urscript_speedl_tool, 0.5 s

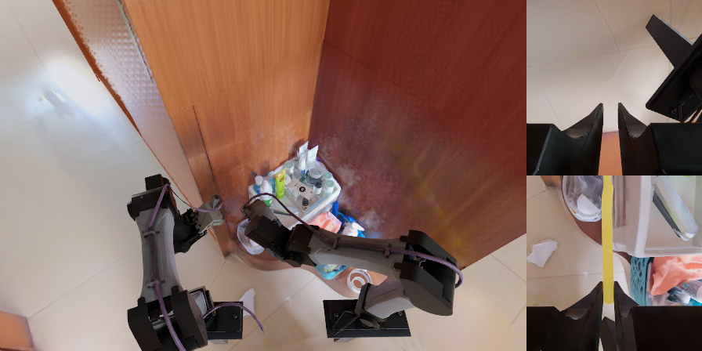R 15 829 344, -23 76 61, 78 -23 58, 10. L -232 777 302, 23 97 10, 47 -1 -88, 13. Camera 1160, -2 82 57, 100 2 0

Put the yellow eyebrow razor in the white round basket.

speedl(in_tool([-0.035, -0.060, 0.127, -0.01, 0.00, 0.00]), a=5) # right
rq_move(255) # right
speedl(in_tool([0.000, 0.000, 0.000, 0.00, 0.00, 0.00]), a=5) # left
rq_move(219) # left
